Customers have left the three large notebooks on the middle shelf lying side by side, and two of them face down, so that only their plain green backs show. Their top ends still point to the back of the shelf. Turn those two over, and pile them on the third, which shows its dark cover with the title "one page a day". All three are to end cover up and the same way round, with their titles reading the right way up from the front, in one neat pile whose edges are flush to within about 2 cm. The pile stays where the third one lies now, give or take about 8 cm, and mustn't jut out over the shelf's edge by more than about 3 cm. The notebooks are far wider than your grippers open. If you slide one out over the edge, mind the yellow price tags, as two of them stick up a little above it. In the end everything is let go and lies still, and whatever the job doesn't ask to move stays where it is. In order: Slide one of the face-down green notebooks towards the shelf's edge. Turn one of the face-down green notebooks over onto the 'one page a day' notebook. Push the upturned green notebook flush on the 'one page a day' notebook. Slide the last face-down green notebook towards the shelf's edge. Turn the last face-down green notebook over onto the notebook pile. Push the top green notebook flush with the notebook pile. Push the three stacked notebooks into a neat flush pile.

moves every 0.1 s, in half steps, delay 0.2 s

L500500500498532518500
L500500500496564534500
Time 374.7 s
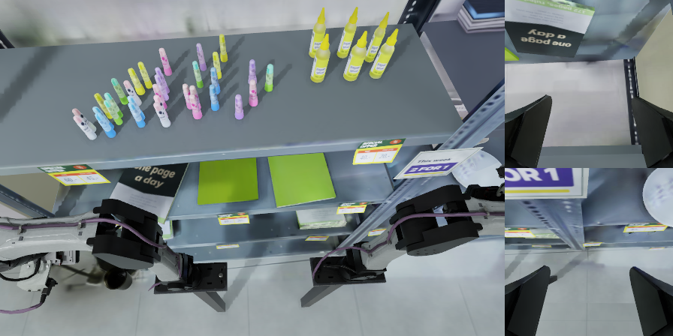C560 R635678331497557582600497506087 L380678318495589546400496496087

L498500500492600553500
L496496500492624568500
L500492500491638578500
L506492503491646580500
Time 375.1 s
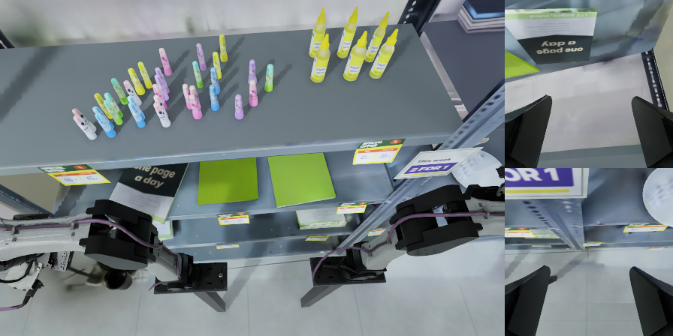C560 R635678331497557582600497506087 L380679317495589546404482524087

L510494501489650581500
L508496499489652579500
L528520499489624563500
L546544501491594545500
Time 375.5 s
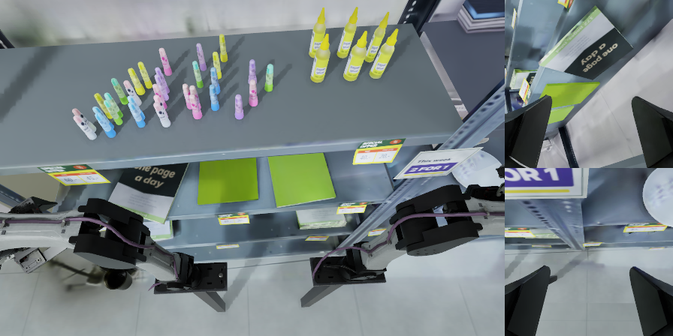C560 R635678331497557582600497506087 L379679318492588546453456576087

L552548500495562530500
L552544502496550532500
L544538505498546538500
L537532508498540534500
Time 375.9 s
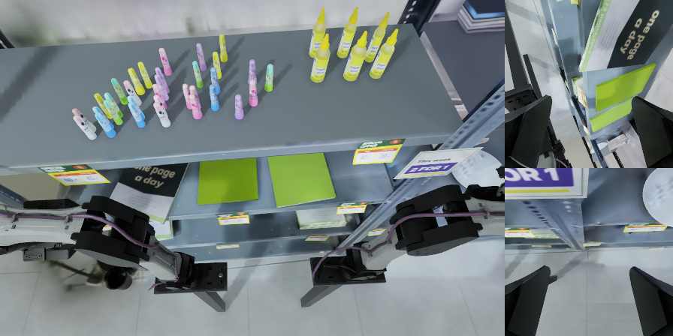C560 R635678331497557582600497506087 L386687318499589546498454589087

L537536510498540534500
L537542510498542534500
L535538510499536530500
L537536510498538532500
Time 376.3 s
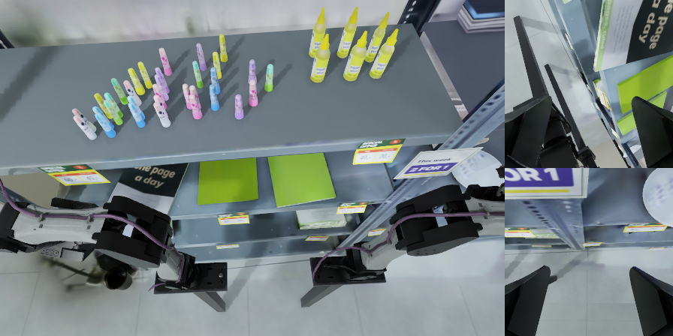C560 R635678331497557582600497506087 L395694319498589545520456588087

L537540512498540536500
L531532511499534530500
L535530514498538532500
L534530518500540534500
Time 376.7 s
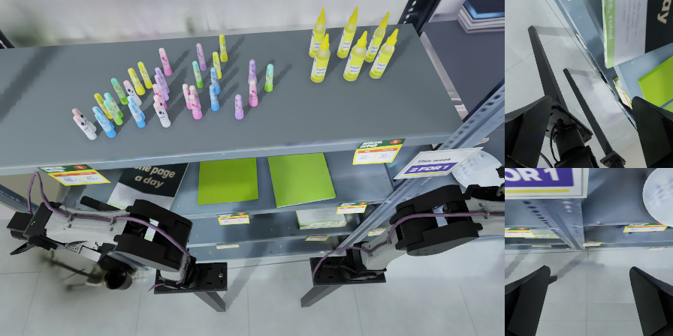C560 R635678331497557582600497506087 L404702321498590544540460583087

L548536521500546538500
L550532524500548538500
L543524525500548540500
L539520527500548540500
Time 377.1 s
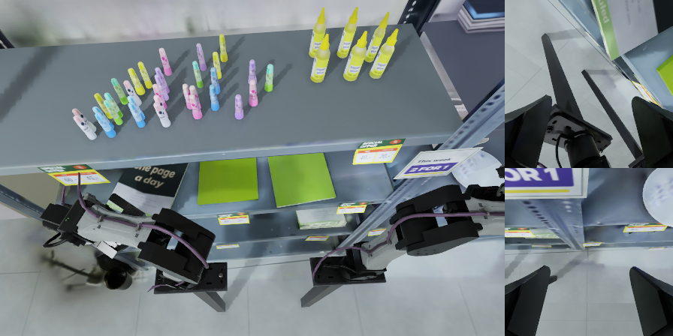C560 R635678331497557582600497506087 L414709323496590544560467573087

L537514526500546538500
L537512526502544538500
L535508526502544536500
L537506526502542536500
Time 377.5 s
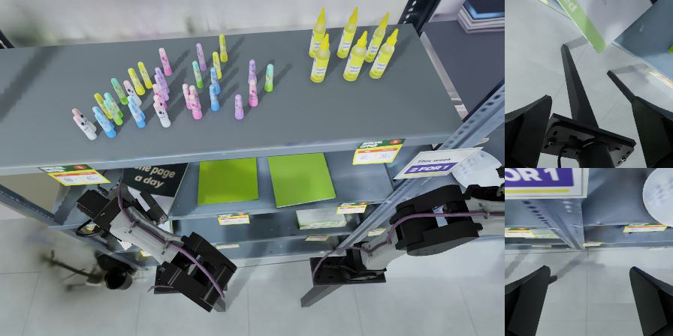C560 R635678331497557582600497506087 L424713327494590544582479553087

L535502526502540534500
L535500526504538535500
L533498526506536533500
L533496526506534533500
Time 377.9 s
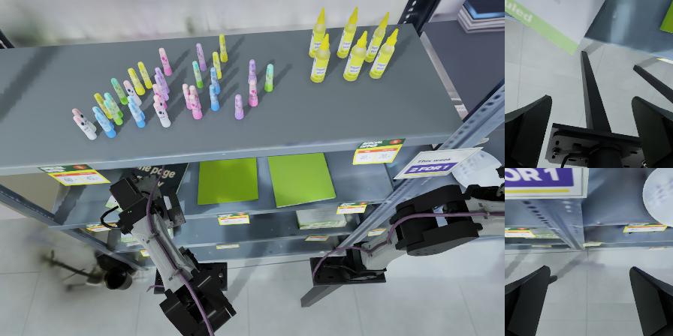C560 R635678331497557582600497506087 L432715330493589545595492531087

L533492526508534533500
L533492526510532533500
L534490524511532531500
L534490524513530532500
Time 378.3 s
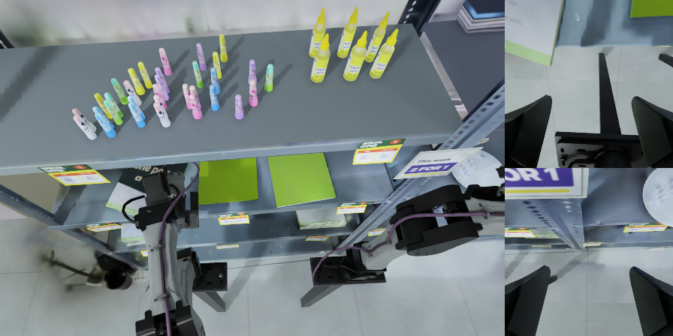C560 R635678331497557582600497506087 L441715333493588546600506504087

L536488524513530532500
L538488524515530530500
L540486523515528530500
L540484523517528528500
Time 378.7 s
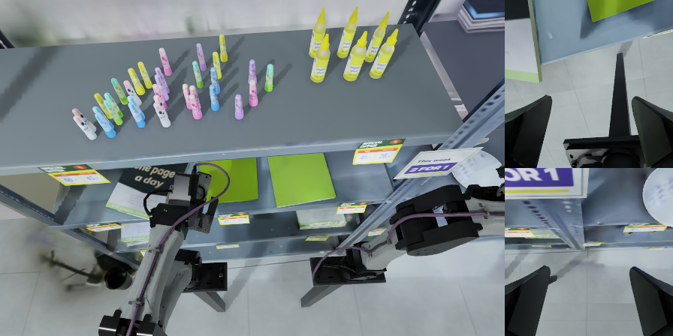C560 R635678331497557582600497506087 L450715335494587549595520477087

L544486521515528528500
L546482521517530526500
L550478520519530526500
L556472522521530525500
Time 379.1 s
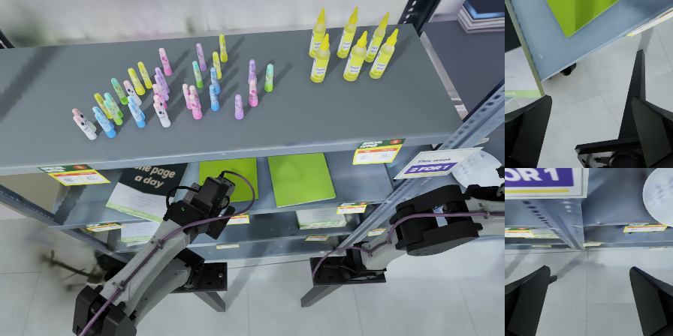C560 R635678331497557582600497506087 L459715335493585552581535453087

L562468521522532523500
L566464521524532519500
L568464518524532519500
L571466514522532519500
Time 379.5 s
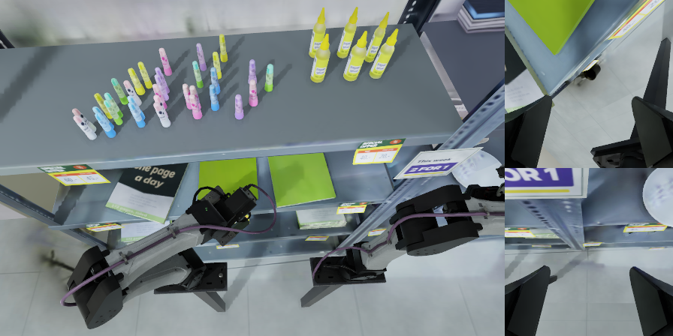C560 R635678331497557582600497506087 L466716334492584554563546438087

L571466512522530517500
L563468511521526514500
L553470510519522510500
L537472512518512504500
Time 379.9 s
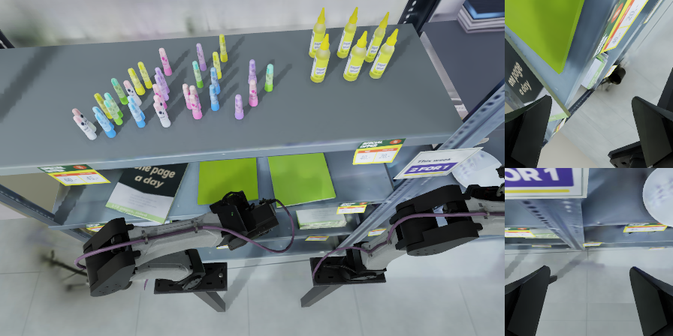C560 R635678331497557582600497506087 L477715333492581559540556428087

L533474512516512502500
L531474510514512502500
L535474510514512504500
L535474510514512504500
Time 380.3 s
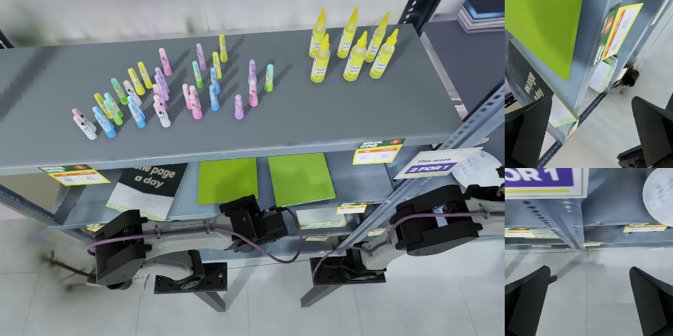C560 R635678331497557582600497506087 L482714333494578562528561426087

L533476510514512504500
L531476508512512503500
L531476508512514503500
L527476509512510501500
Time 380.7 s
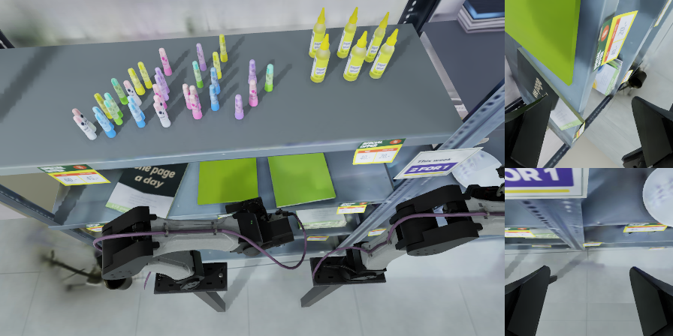C560 R635678331497557582600497506087 L486714332495577564521563426087

L519478510510506499500
L517478512510504497500
L515478512510502497500
L515478512510502497500
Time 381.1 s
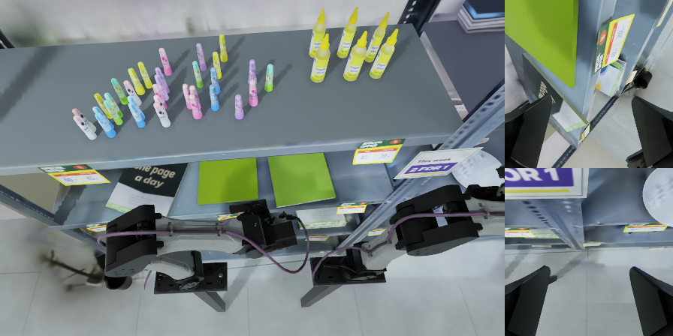C560 R635678331497557582600497506087 L487713332496576565517564425087

L515480512510502497500
L513484510508502497500
L507490507
L504494502
hold
